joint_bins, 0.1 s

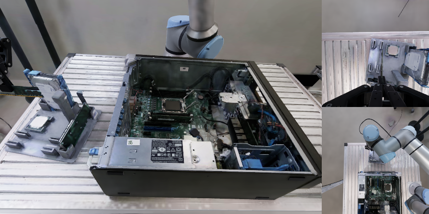R joints 36 -71 81 -100 -89 -142, 474 -430 230, 0 0 -100, -100 4 0, 2. Camera 760 -116 476, -69 5 -72, 2 100 6

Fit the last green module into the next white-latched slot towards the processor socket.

133 119 137 128 128 133 0
